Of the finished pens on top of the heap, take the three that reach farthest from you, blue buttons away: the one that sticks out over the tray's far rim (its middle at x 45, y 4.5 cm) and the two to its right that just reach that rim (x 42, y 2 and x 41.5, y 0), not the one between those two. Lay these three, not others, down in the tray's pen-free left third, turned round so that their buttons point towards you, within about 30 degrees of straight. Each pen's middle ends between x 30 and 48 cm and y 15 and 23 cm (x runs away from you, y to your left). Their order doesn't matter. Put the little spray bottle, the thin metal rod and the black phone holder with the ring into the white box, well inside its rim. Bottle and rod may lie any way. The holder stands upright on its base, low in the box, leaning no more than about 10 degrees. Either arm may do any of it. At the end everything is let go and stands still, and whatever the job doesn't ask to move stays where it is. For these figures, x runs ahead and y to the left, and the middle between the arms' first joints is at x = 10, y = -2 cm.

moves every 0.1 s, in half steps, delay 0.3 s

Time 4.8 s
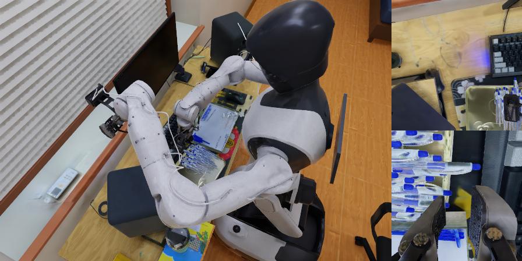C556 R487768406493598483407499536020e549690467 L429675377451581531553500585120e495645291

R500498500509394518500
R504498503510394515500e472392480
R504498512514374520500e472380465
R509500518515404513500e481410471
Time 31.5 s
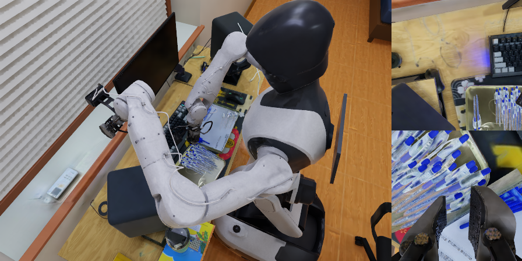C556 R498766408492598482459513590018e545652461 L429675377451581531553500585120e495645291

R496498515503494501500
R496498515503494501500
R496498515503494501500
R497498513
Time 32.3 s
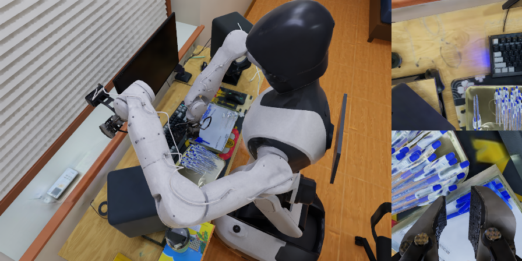C556 R497766414492598484444509582018e546650462 L429675377451581531553500585120e495645291

R501500497508396516500
R505502496508394516500
R502500499510394515500e504510512
R503500501510394515500e504516518
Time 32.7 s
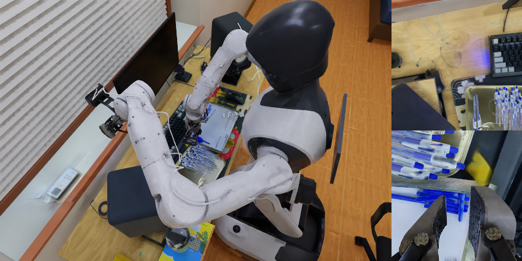C556 R497765414492598484402495517018e546649461 L429675377451581531553500585120e495645291

R502500495505394515500
R505502497508386516500
R505502502507428510500
R504500505505470502500
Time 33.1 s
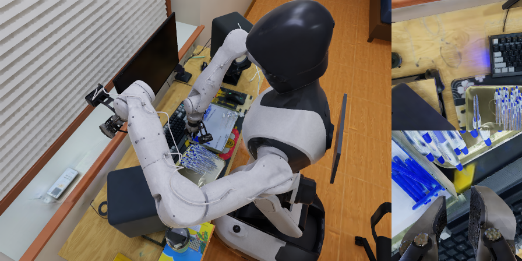C556 R497765414492598484419484444018e546649462 L429675377451581531553500585120e495645291

R501500502503494501500e500504504
Re502508508
hold
hold
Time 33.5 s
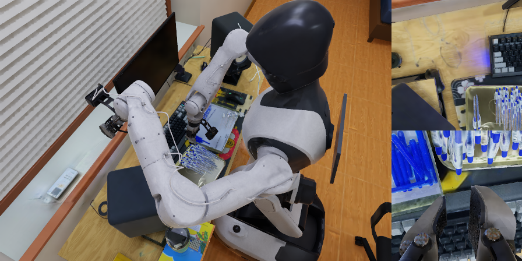C556 R498765414493599484449483416018e546648461 L429675377451581531553500585120e495645291

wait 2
R500520496500506500500
R498538492500510500500
R501528493
R499524494
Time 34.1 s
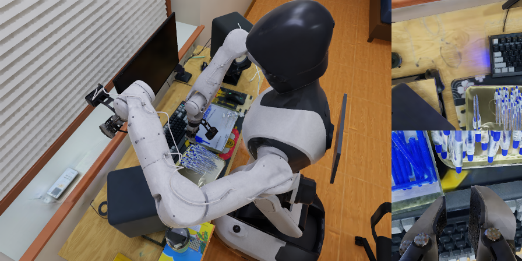C556 R497766414492598485448483416018e546649461 L429675377451581531553500585120e495645291

R496526495
R498530496
R499522498500502500500
R497518499
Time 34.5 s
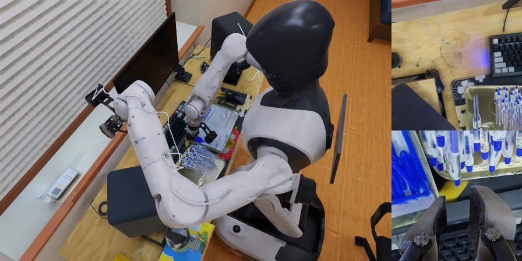C556 R497772413491598485445483418018e544654461 L429675377451581531553500585120e495645291

R499516498
R499514498
R497512499
R497510499
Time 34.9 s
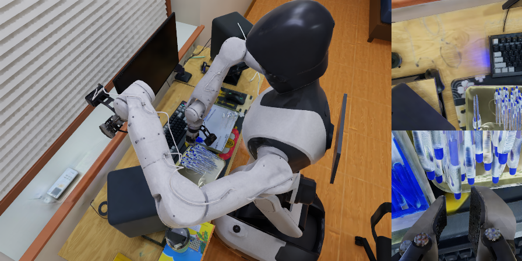C556 R497776412491598485444482419018e543657460 L429675377451581531553500585120e495645291

R499510498
R500508500
R499506503
R500504504
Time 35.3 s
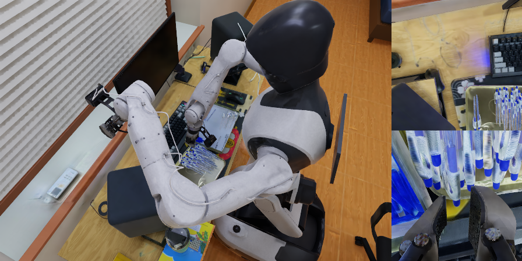C556 R496778412491598484444482419018e543659459 L429675377451581531553500585120e495645291

R502504504
R502504504
R502504504
R502504504
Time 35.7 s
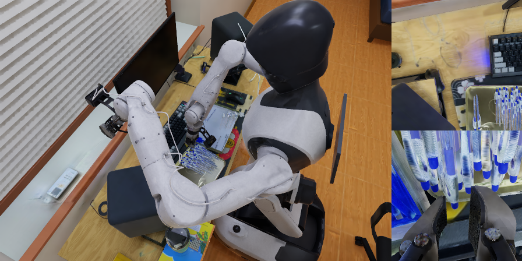C556 R496779411491598484444482419018e542659459 L429675377451581531553500585120e495645291

R502502504
R502502504
R502502504
R502502504
R502502504
R502502504
R502502504
R502502504
R503504505
R504504507
R504504507502500499481
R504504507502500499481
R500500500500500500492
R500500500500500500492
R501500502500500500492
R496494502
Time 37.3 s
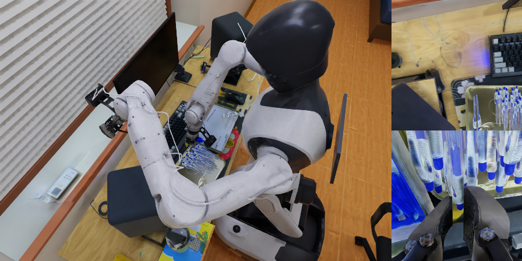C556 R496779412491598485445483419008e542659459 L429675377451581531553500585120e495645291

R493486499
R491466500
R489448496
R488438490
R488438490
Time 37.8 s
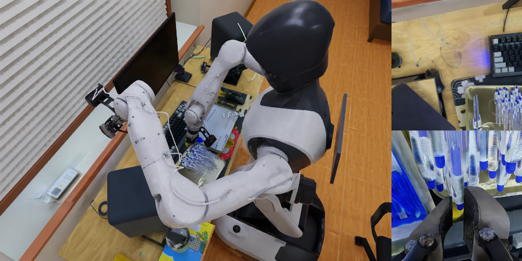C556 R497777413492599486444484418008e543657459 L429675377451581531553500585120e495645291

R489460492
R492480493
R498492492
R496492493
